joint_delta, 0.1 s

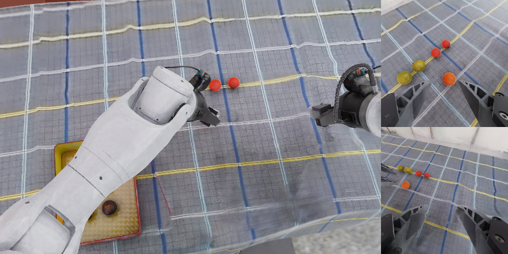R joints -52 -4 23 -115 89 28 -16, 416 -322 173, 56 15 -82, 26 -97 0, 60. L joints 50 -79 -33 -72 -40 59 3, 494 -65 74, 33 -36 -87, -70 -71 3, 56. Camera 89 15 901, 40 -5 -92, -13 -99 0

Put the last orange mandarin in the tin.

R500500500500500500500501 L454503597507352494611501
